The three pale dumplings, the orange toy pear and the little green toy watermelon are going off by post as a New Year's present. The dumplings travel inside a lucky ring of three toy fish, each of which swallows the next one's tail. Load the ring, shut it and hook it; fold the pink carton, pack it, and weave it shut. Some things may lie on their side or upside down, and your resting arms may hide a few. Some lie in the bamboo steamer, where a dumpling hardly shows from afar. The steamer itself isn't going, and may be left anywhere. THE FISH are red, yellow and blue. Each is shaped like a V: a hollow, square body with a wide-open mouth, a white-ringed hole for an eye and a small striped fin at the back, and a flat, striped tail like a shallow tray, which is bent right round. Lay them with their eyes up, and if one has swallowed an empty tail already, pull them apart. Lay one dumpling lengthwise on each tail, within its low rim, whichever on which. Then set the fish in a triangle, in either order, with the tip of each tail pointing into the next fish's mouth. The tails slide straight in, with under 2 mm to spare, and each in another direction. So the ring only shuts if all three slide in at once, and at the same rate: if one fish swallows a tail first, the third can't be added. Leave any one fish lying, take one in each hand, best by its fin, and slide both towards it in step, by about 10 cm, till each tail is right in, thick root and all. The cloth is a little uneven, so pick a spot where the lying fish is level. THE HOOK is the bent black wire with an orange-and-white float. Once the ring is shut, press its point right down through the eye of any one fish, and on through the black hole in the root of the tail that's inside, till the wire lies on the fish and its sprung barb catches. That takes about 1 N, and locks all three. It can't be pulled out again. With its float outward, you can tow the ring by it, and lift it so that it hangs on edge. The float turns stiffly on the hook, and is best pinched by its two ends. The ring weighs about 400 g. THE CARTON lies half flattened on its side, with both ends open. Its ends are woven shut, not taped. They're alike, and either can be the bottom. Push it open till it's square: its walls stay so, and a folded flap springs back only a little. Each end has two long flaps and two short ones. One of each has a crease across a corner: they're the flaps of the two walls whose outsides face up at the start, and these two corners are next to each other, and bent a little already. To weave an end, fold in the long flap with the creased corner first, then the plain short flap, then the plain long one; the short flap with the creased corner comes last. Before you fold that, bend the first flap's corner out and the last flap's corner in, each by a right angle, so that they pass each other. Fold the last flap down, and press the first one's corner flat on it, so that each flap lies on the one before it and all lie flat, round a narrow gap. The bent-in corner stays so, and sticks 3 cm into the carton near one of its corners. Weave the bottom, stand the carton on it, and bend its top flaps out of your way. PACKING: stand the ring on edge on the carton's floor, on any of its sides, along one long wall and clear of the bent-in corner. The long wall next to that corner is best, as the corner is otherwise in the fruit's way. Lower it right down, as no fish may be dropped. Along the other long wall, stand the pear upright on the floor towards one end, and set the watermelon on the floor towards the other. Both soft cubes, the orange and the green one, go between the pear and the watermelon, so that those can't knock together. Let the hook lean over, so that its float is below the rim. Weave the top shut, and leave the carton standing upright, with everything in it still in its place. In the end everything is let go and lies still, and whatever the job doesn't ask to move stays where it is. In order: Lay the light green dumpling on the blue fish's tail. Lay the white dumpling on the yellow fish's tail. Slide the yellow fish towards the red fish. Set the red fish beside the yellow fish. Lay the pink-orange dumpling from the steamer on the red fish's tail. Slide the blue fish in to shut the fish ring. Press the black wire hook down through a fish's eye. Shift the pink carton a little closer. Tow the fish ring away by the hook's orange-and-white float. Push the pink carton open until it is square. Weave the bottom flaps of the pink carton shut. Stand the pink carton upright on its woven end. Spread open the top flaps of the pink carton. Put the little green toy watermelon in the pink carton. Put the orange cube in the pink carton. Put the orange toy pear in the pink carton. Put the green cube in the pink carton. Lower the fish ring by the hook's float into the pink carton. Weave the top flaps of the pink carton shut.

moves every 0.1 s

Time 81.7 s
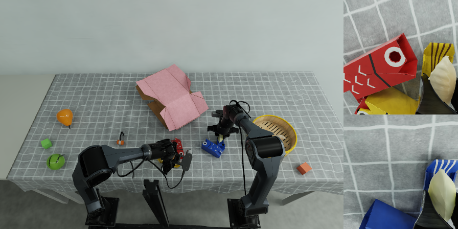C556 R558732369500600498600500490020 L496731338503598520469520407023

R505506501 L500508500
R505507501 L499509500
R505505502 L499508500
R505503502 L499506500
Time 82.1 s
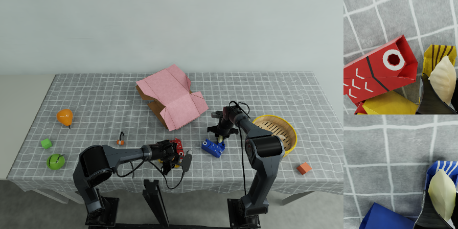C556 R558734369500600498600500490020 L496732338504598520469520407023

R505501502 L499504500
R505501502 L499503500
R505501501 L499503500
R505501501 L499503500
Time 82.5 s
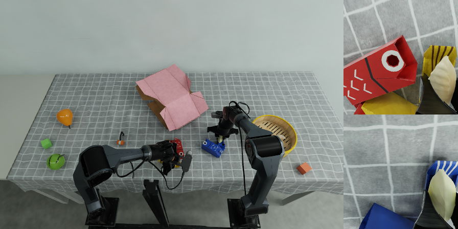C556 R558734369500600498600500490020 L496733338504598520469520407023

R505501502 L499502500
R505501501
R505500501
R505500501
R505501501
R505500501
R505500501
R507501501 L499500501500500500514
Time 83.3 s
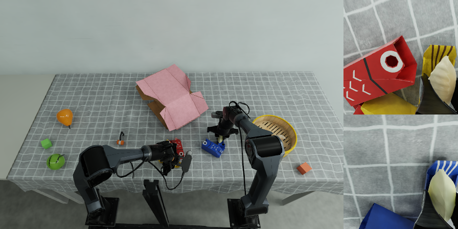C556 R558734369500600498599500490020 L496733338505598520469520407023

R508501501 L499500501500500500512
R508501501 L499486497500500500510
R507501501 L498472494
R506500501 L496460492500498499500
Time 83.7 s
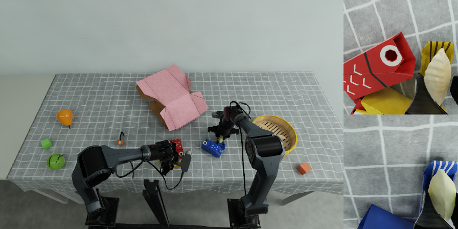C556 R559734369500600498599500489020 L495730338504598520469520407033

R505500501 L496453491500497497500
R505500501500501499514 L494463493498492492500
R505500501500501499514 L491475495497486487500
R505485501501501499512 L488486498496482485500
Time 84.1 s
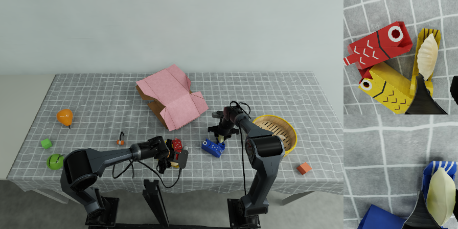C556 R559734369500600498599500489032 L492721336508598519479521404033

R505470501 L486492500496481484500
R505471501502501500500 L493493501497486488500
R500464501503500500500 L494492502498486488500
R495460499504500500500 L493492502498485487500
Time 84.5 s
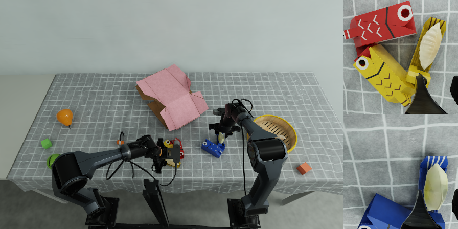C556 R559726370499600500599500489033 L488720336516597518498519402033

R495465499504500500500 L495493501499487488500
R484472495504498501530 L495493502499488489500
R473478491504497501530 L495492503499488489500
R465479488505495502517 L494492502499487488500
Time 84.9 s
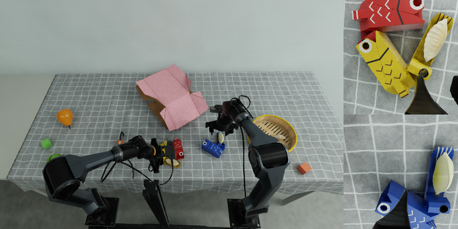C556 R552719368499600504600502493061 L485720337523595519513516402033

R462482486504495502500 L493492503499486488500
R462486484503495501500 L493492503500485488500
R461491482502495501500 L493492504500485488500
R461495481501495501500 L492492504500485488500
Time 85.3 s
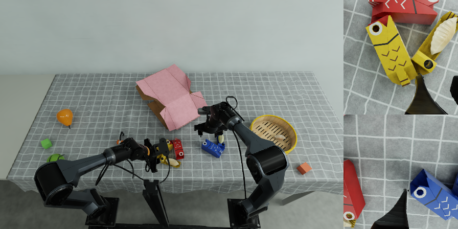C556 R538715363497600507600503501062 L481719338529593522530513406033

R462499481500494500500 L492492504500486488500
R463501481499494500500 L492492504500486488500
R463503482499494499500 L491493505500485488500
R462505483499495499500 L491493505501485488500
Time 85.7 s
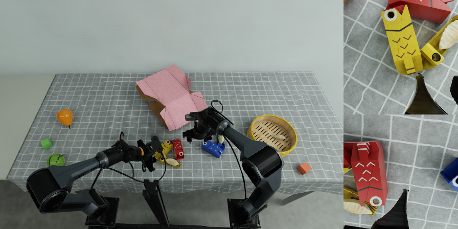C556 R525716357497600505599503510062 L477719338535590526546508411033

R464504485499495499500 L491493505501486489500
R474501491500497500500 L495492504501490491500
R478500494500497500500 L496492504501491492500
R480499495 L496493504502492493500
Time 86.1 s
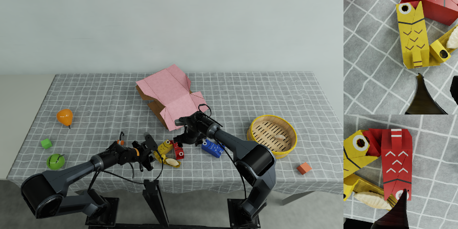C556 R516718352497600504599502515062 L474719339538588530556504417033

R482499496500498500500 L496493504502492493500
R484499496 L497493504501493494500
R487499497500499500500 L498493503501494495500
R490498498 L499493503501495495500
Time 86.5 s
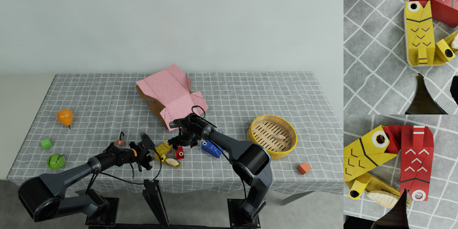C556 R511719351497600504598502518062 L473719340539586532561502421033

R491498498500499500500 L499494503502496495500
R492498499 L500494503502496496500
R492498499 L500493503502497496500
R492498499500500500500 L500493503502497496500
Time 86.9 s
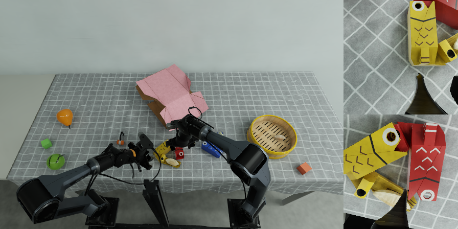C556 R508720350497600503598502520062 L472719340540585534565500424033

R494497500 L500493502502498497500
R497497501 L501494502502499497500
R499497502 L502494502502499498500
R499496502 L502494502
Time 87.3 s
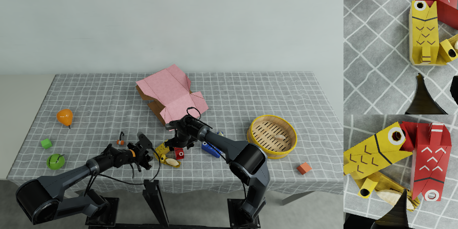C556 R507720349497600503598502521062 L472719340540585534566500425033

R499496502 L502493502
R499496502 L502493502
R500497502 L502493502
R500497503 L503493502
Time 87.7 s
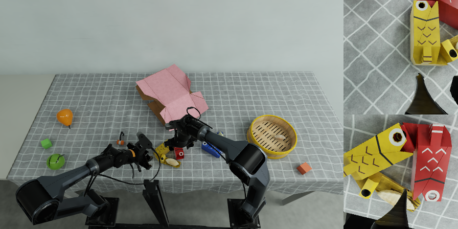C556 R507720350497600504598503520062 L471719340540585535567500425033

R500497502 L503494502
R500497502 L503494502
R500498502 L503493502502501498500
R501498501 L503493502
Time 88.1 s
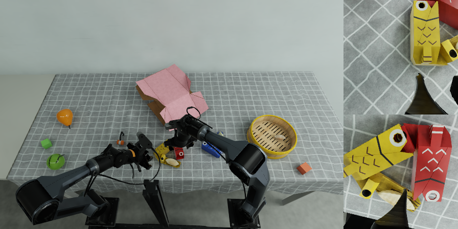C556 R507720350496600504598503520062 L471719340540585535566500425033

R501498501 L502494502
R501498501 L502494502
R501498501 L502494502
R501498501 L503494502
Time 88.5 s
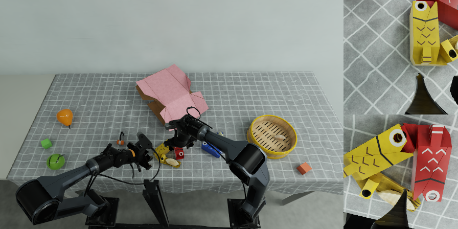C556 R507720350497600504598503520062 L472719340540585535566500425033

R500498501 L503494501
R500498501 L503494501
L502494502
L502494502
L502494502
L502494502
L502494502
L502494502
L503494501
L503494501
L502494502
L502494502
L502494502
L503494501
L502494501
L502494502
L502494502
L502494502
L503494502
L503494501
L502494501
R499512500498500498500 L508503507502500498493
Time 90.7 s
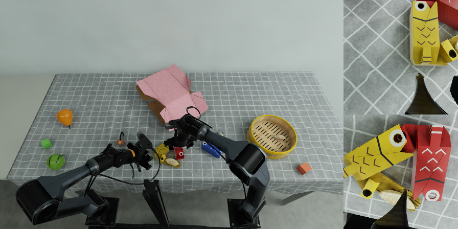C556 R507719350497600504598503520062 L472719341540585535566500425032

R498521500497500497500 L512511512502500498493
R498527500496500496500 L515515514
R499526500496501496500 L514516512
R498518500498500497500 L511509508
